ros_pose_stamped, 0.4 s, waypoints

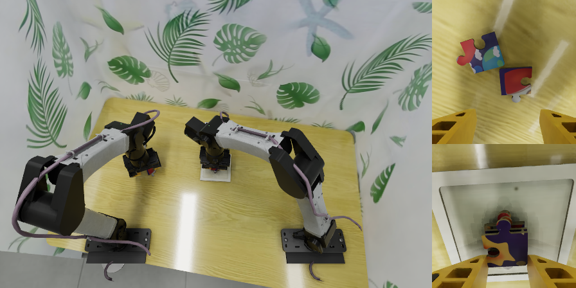R 246 3 31, -2 -2 -100, -9 -100 2, 29. L 228 244 44, -1 0 -100, 37 -93 0, 49. Camera -91 11 844, 47 -1 -88, 0 -100 1
right_pose: {position: {x: 0.2463, y: 0.0035, z: 0.0309}, orientation: {x: 0.999, y: -0.046, z: -0.007, w: 0.010}}
right_gripper: {position: 0.0289}
left_pose: {position: {x: 0.2283, y: 0.2438, z: 0.0440}, orientation: {x: 0.982, y: 0.187, z: -0.005, w: 0.002}}
left_gripper: {position: 0.0491}

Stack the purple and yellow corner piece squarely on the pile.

right_pose: {position: {x: 0.2455, y: 0.0043, z: 0.0338}, orientation: {x: 0.998, y: -0.068, z: -0.008, w: 0.005}}
right_gripper: {position: 0.0232}
left_pose: {position: {x: 0.2278, y: 0.2440, z: 0.0437}, orientation: {x: 0.982, y: 0.189, z: -0.006, w: 0.000}}
left_gripper: {position: 0.0497}
